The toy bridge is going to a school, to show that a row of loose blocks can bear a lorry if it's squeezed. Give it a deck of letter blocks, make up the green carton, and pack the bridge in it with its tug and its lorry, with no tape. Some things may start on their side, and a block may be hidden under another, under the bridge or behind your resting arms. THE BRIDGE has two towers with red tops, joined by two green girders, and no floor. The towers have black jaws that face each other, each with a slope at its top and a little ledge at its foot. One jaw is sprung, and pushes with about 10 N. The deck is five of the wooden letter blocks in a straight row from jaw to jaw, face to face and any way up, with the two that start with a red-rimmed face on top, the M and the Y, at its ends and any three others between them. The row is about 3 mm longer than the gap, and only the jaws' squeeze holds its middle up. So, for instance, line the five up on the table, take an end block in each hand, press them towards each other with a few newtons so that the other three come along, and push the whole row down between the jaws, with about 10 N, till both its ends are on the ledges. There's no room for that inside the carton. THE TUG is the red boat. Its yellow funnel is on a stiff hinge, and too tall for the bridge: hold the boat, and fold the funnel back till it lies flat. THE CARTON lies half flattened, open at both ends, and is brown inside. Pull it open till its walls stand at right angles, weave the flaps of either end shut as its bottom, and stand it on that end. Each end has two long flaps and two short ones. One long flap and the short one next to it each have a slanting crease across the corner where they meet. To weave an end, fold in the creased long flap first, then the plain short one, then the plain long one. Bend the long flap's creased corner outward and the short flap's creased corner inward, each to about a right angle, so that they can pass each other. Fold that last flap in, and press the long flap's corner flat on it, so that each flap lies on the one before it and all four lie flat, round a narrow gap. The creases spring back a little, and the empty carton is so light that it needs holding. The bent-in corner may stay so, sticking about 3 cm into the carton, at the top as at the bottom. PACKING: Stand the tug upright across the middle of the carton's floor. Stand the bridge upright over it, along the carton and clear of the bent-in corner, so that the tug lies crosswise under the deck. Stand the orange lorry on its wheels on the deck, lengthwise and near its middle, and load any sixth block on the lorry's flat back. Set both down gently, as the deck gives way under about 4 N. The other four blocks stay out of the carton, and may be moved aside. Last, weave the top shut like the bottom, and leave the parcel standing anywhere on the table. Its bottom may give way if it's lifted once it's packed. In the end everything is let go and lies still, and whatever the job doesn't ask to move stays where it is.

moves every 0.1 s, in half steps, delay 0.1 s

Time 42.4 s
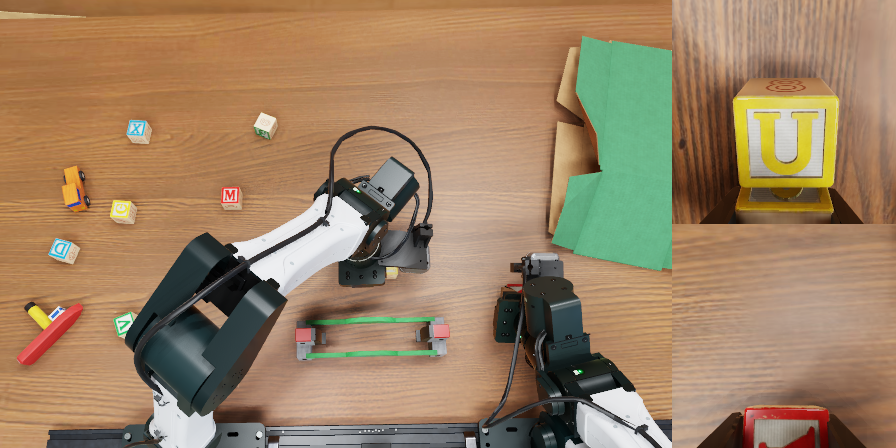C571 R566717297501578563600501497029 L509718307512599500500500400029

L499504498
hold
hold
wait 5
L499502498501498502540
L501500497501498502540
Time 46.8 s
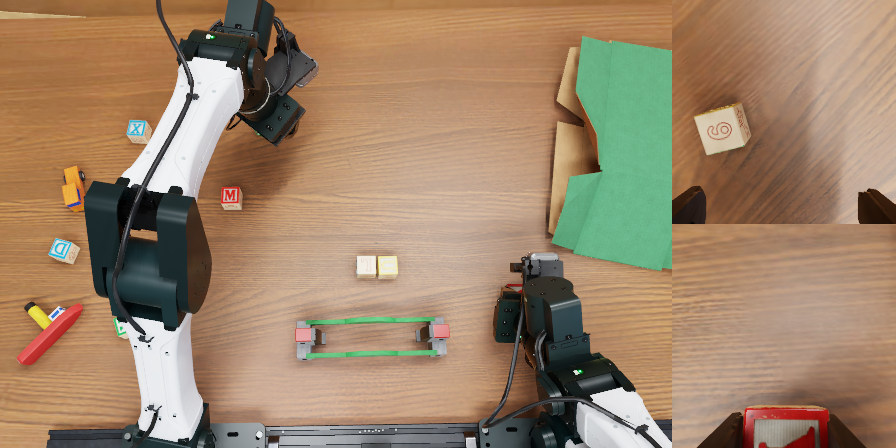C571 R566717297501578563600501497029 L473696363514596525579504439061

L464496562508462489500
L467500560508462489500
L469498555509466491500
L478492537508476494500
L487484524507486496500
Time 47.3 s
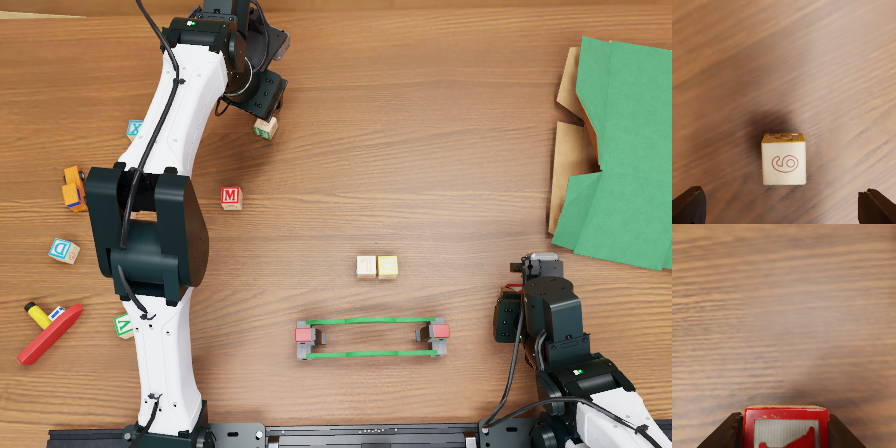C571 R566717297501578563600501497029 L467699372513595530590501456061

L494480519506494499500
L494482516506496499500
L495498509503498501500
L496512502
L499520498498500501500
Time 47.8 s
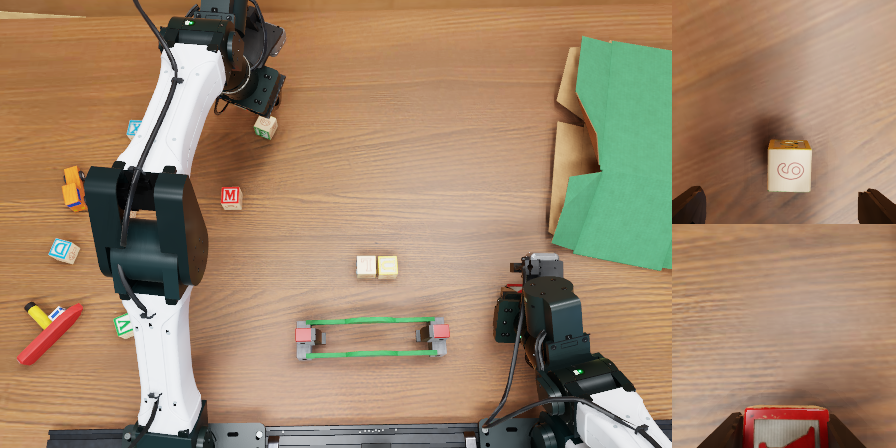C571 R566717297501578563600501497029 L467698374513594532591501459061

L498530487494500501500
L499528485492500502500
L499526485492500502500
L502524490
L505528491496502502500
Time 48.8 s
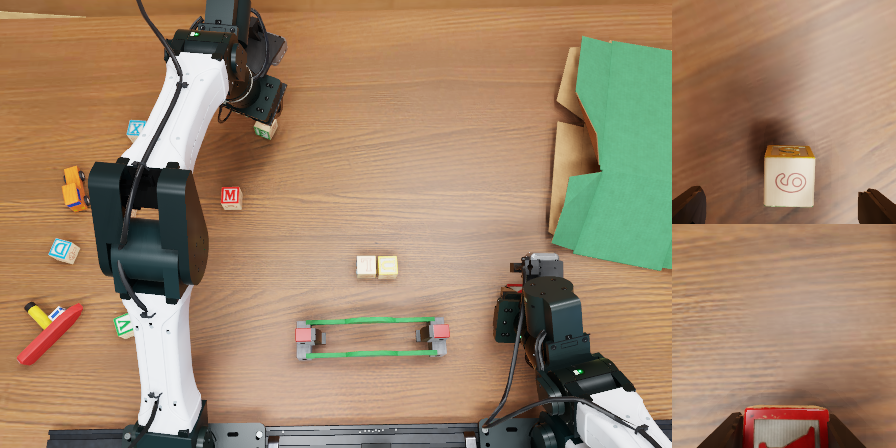C571 R566717297501578563600501497029 L467704372513594531591500460061

L501514493
L501514493
L501512493
L502510495
L503506496
L504504498
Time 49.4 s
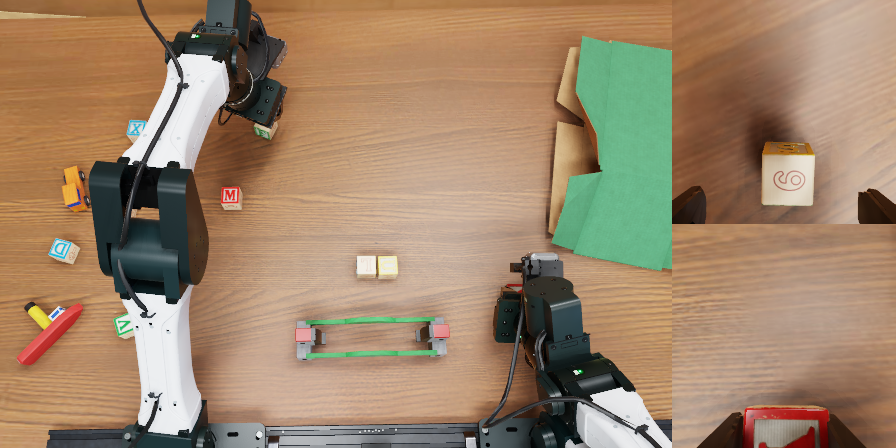C571 R566717297501578563600501497029 L467705372513595529591500460061

L504502498
hold
hold
hold
hold
hold
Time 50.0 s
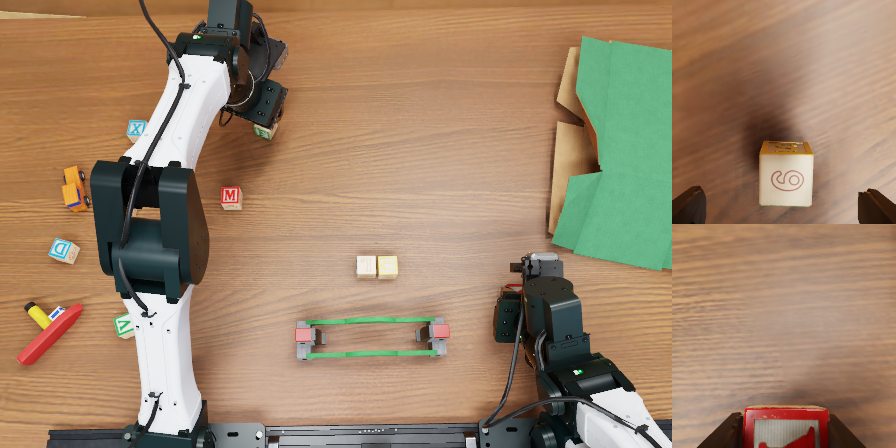C571 R566717297501578563600501497029 L467705371513595529591500459061

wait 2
L498520501
L497534499
L496544495
L496542495
L496534495
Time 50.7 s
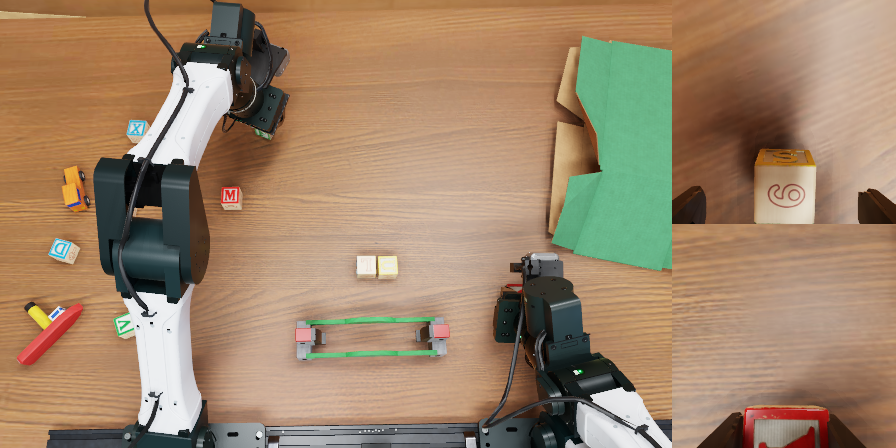C571 R566717297501578563600501497029 L467711371513595530591500459061

L495526498
L496520500
L496520500
L496520500
L496520500
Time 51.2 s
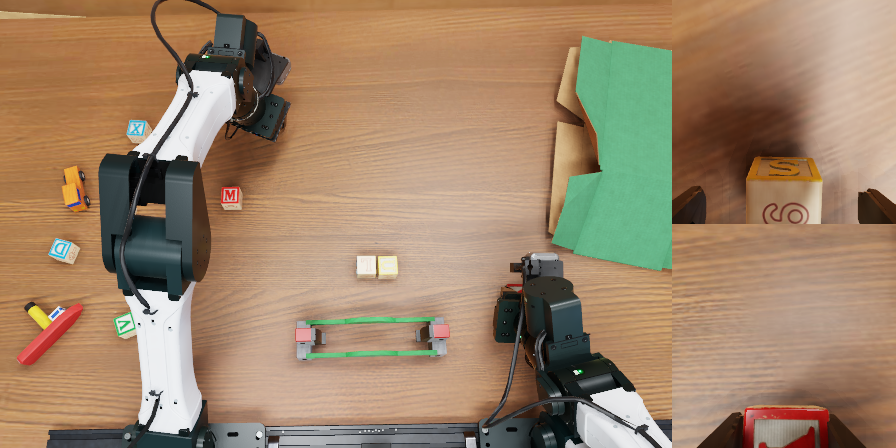C571 R566717297501578563600501497029 L467715371513595529591500459061

L496516500
L496514500
L496510500
L496506500
L496504500
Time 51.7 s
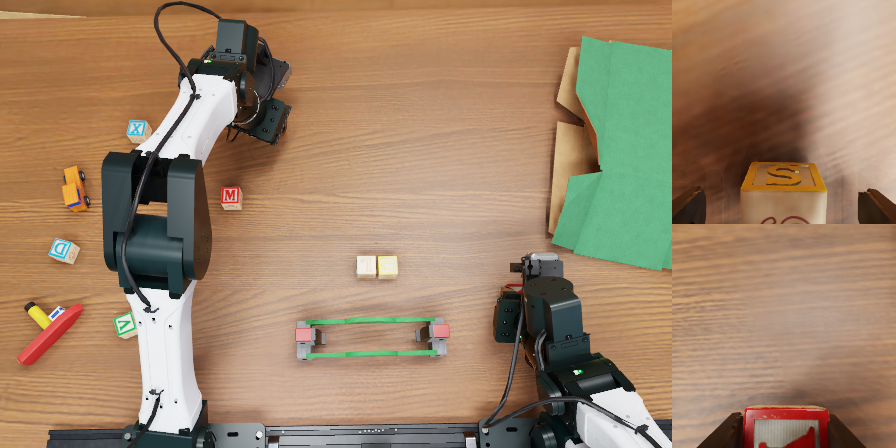C571 R566717297501578563600501497029 L467717371513595529591500459061

L495504503
L495504503
L495502503
L495500503
L495496504
L496498502
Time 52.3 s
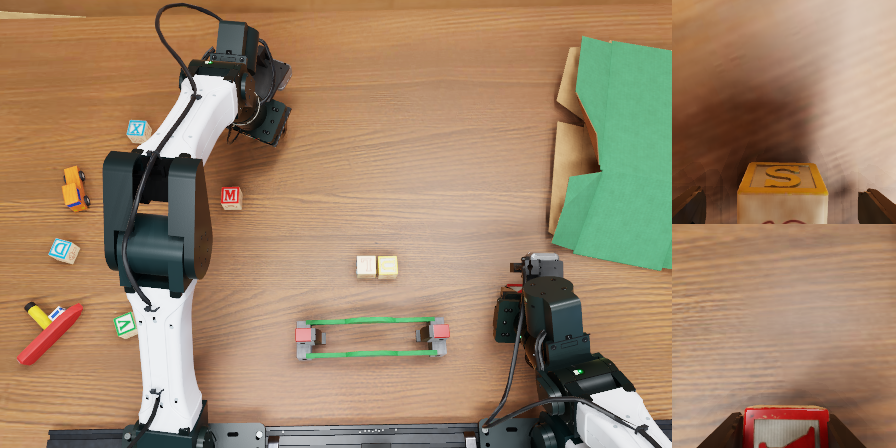C571 R566717297501578563600501497029 L467718371513595529591500459061

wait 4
L501498502500500500460
L501498502500500500460
L501498502500500500472
L501498502500500500483
L501498502500500500484
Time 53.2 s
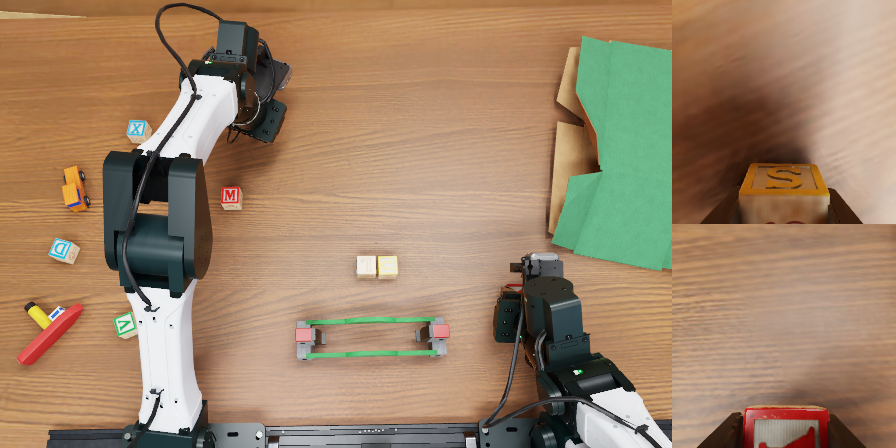C571 R566717297501578563600501497029 L467718371513595529591500459029

L501498502500500500484
L501448511508500498490
L502398521517500498490
L519402498514512497490
L534410474514522497490
L543428448508530498490
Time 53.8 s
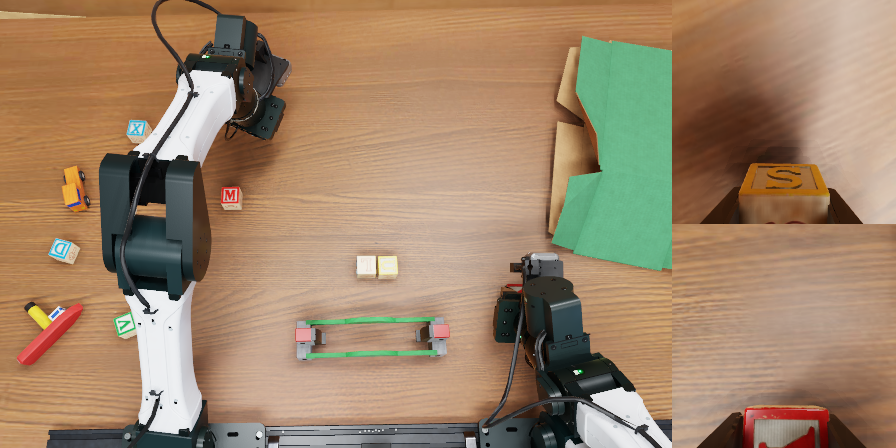C571 R566717297501578563600501497029 L467712370513594530590501456029

L544454449504526498490
L553470439501534497490
L551474426501540497490
L546468435505538496490
L551462440509542496490
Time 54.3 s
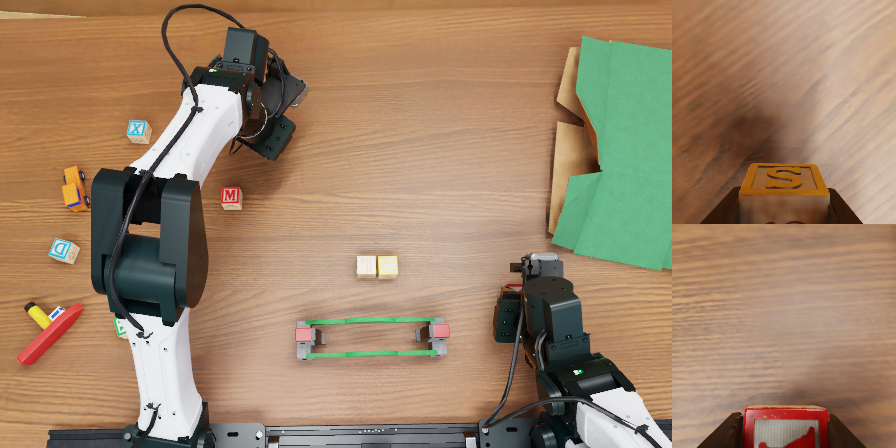C571 R566717297501578563600501497029 L473711358516596524581501442029

L554462433509546496490
L549466436506540495490
L552468433506542495490
L552470428506544495490
L546470435506538495490
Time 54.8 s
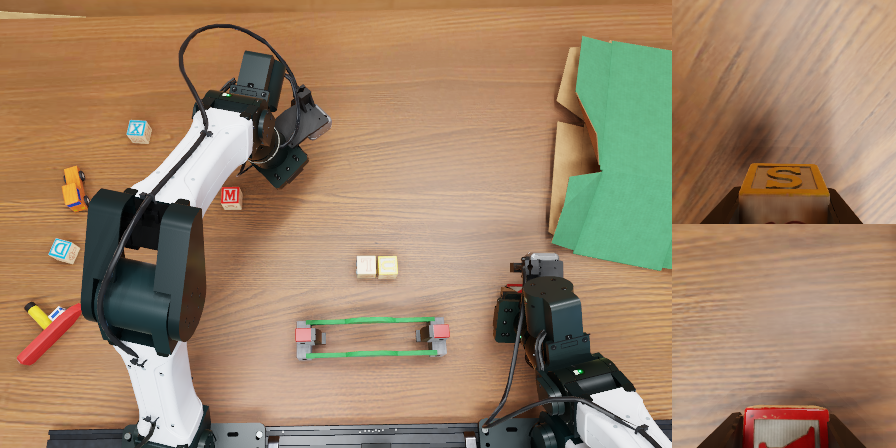C571 R566717297501578563600501497029 L480710344521596519563502422029

L550470433507540492490
L552472428507542492490
L547474433505538493490
L551474431506542490490
L548474425506542490490
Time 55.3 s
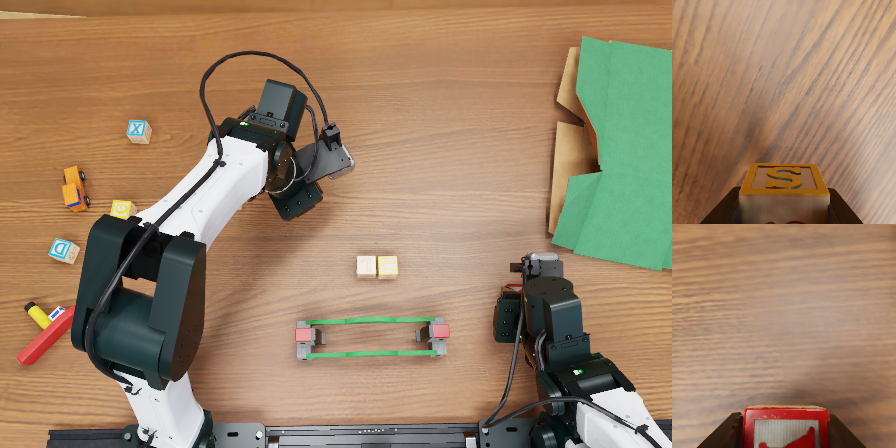C571 R566717297501578563600501497029 L487709332525596514543502410029

L545476432505538491490
L548476430505540491490
L549478423505542491490
L544480425505538491490
L545478423504540489490
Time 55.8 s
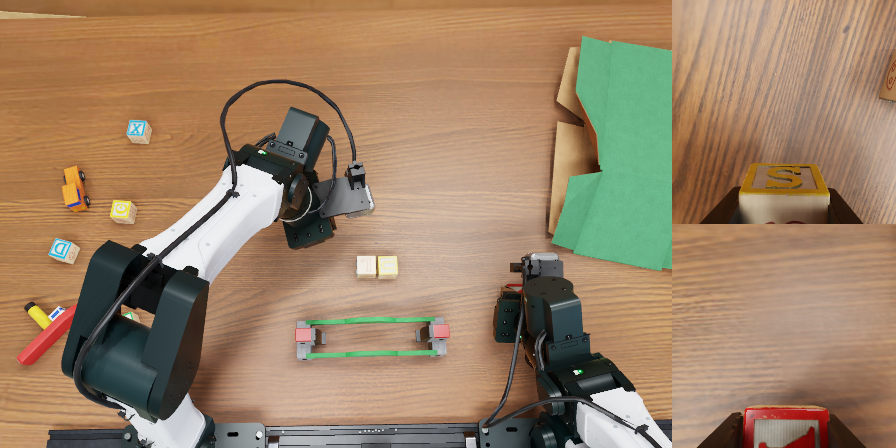C571 R566717297501578563600501497029 L494708318528596508520502402029

L543480424502538490490
L544480425502538490490
L529498446500526491490
L515514466496514493490
L506522479497506495490
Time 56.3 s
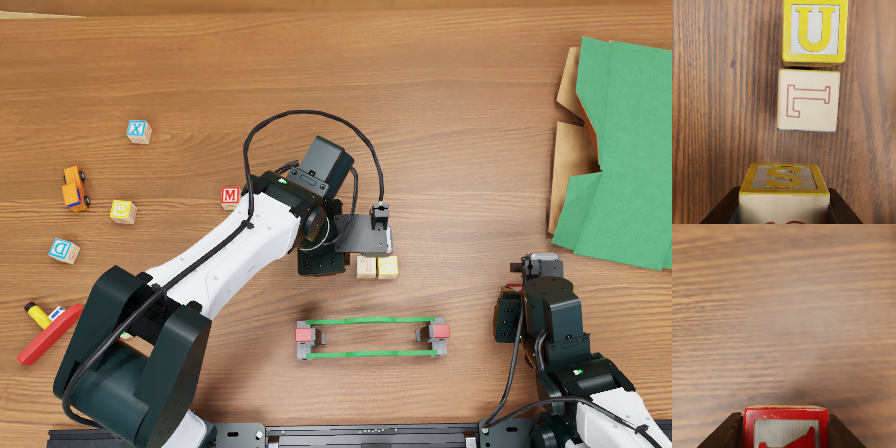C571 R566717297501578563600501497029 L499708309530595503502503400029

L506524484496504495490
L504528480492502497490
L502528481492502497490
L503518483494502496490
L501514484496502495490
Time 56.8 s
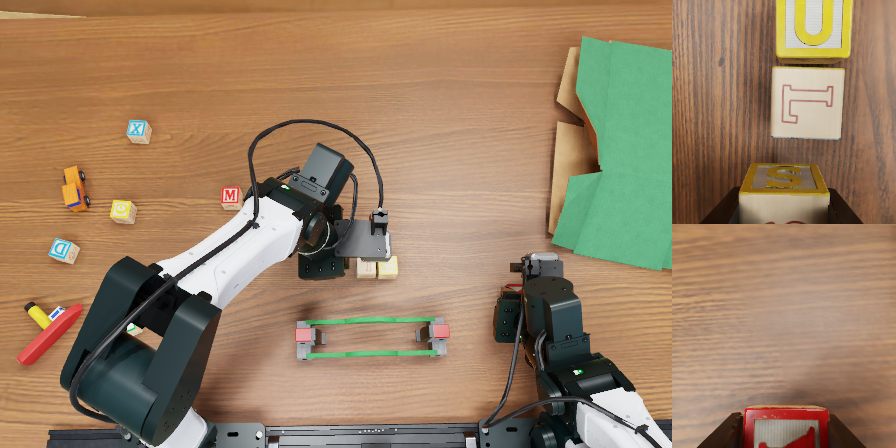C571 R566717297501578563600501497029 L499712309530595502501502400029

L502516486
L500520487
L499520485495500498490
L499514485495500498490
L499508485
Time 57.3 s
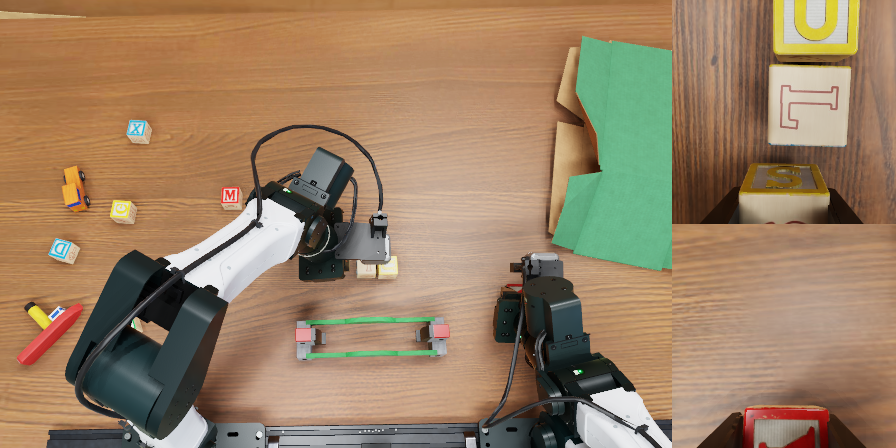C571 R566717297501578563600501497029 L499715309530595503501502400029

L500506487
L500504487
L500504487
L500504487
L501502488
L504498494
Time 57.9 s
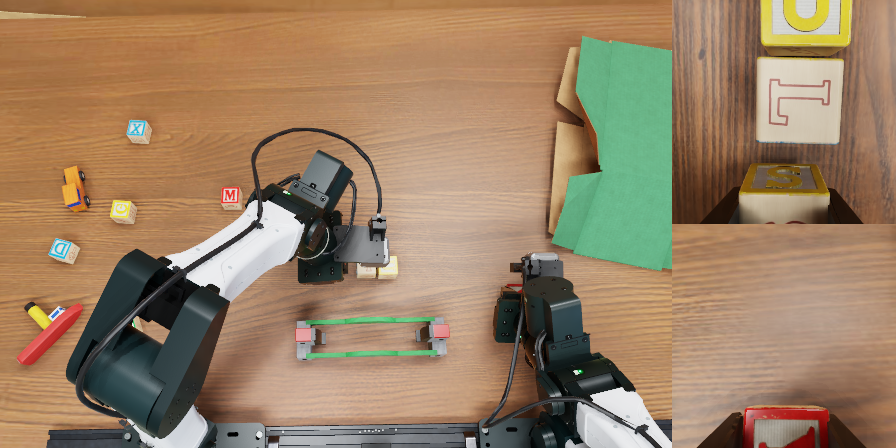C571 R566717297501578563600501497029 L499716308529596502501501400029

L505496497
L504496498
L503496501
hold
L501496502
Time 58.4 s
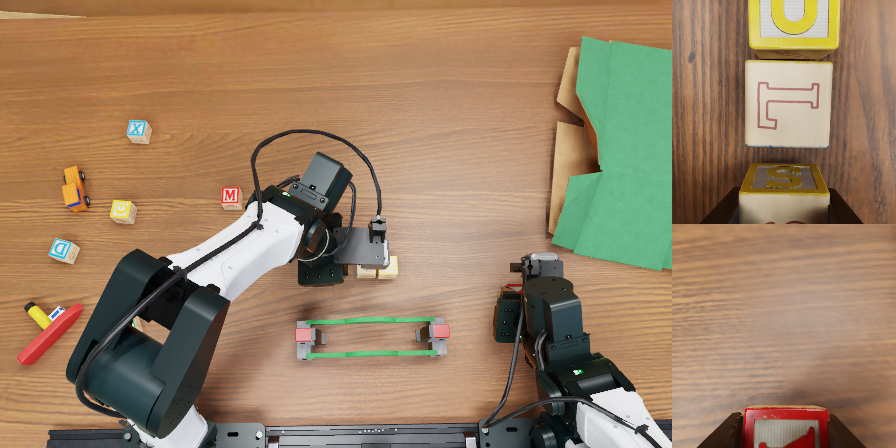C571 R566717297501578563600501497029 L499716307531595500501500400029

L501496502
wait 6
L504500500
L509504500
L511508499
L512510497
L512514492
L509514491
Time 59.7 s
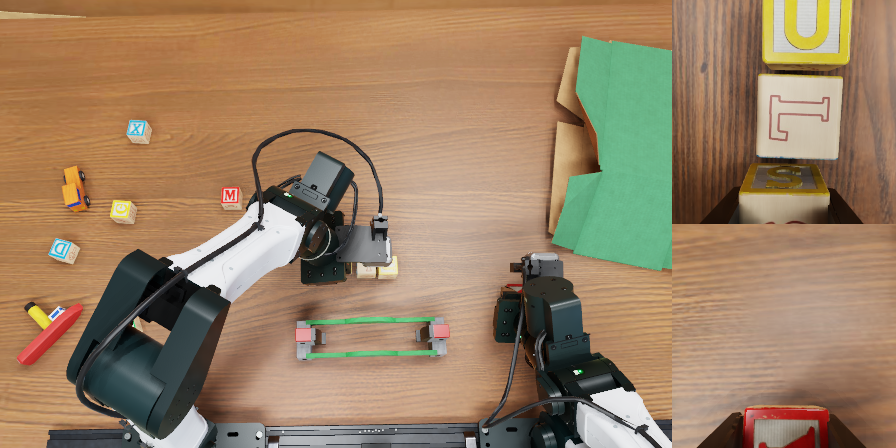C571 R566717297501578563600501497029 L501716308532595502502502400029

L505514491
L503514492
L501514493
L501514493
L501514493
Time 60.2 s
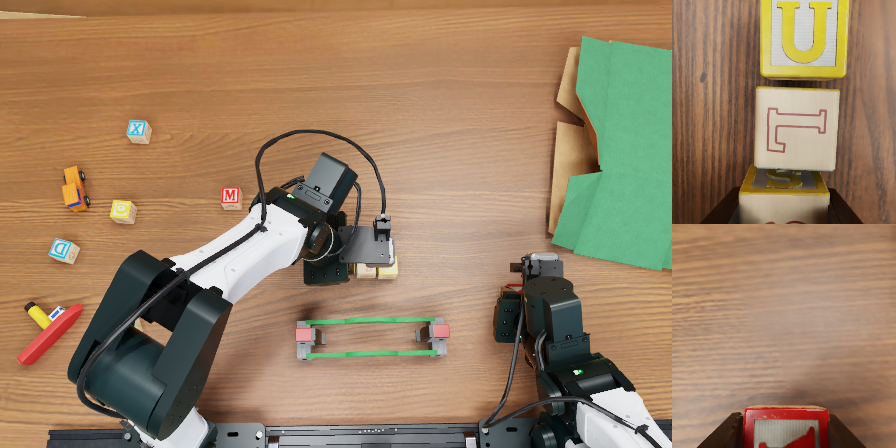C571 R566717297501578563600501497029 L502716308532595502502502400029

L498514496
L498510496
L497506499
hold
hold
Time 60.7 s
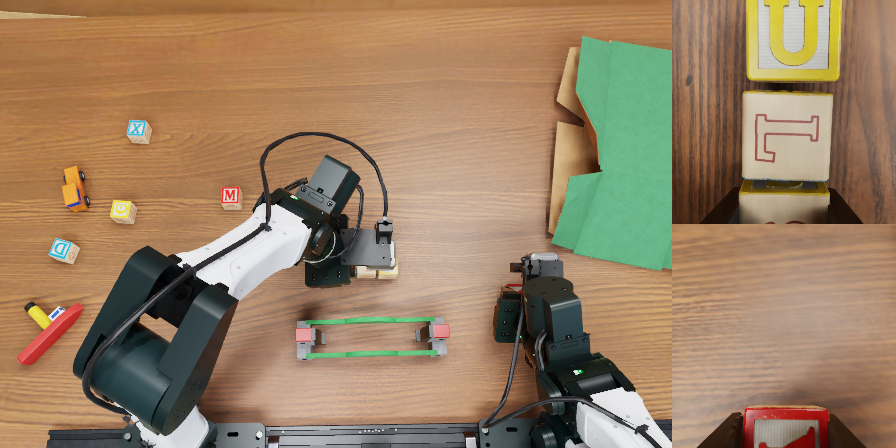C571 R566717297501578563600501497029 L502717307531595501501501400029

hold
hold
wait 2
R499470507505500502490 L500500500499500498540
R498442514510500502490 L500500500499500498540
R495416522515500504490 L500500500499500498528
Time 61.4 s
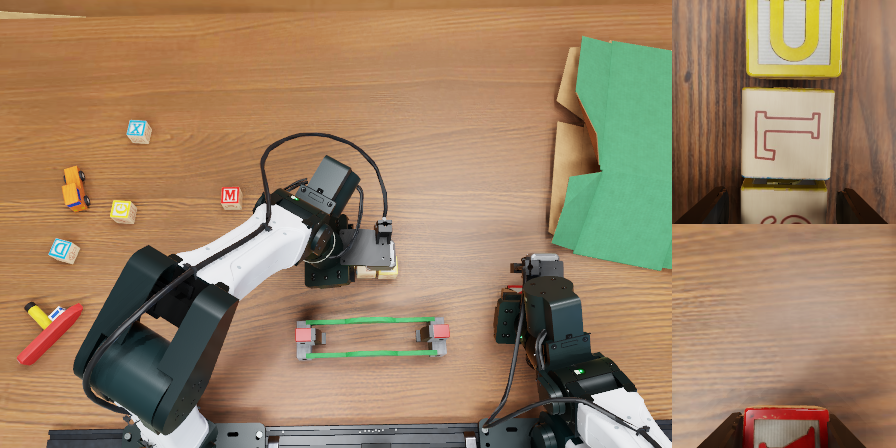C571 R567716295502579561600500497029 L501717307531595501501501400067

R493416532518500505490
R479446530507484501490
R466478526493470495490
R457494521485456492490
R451492524488450490490
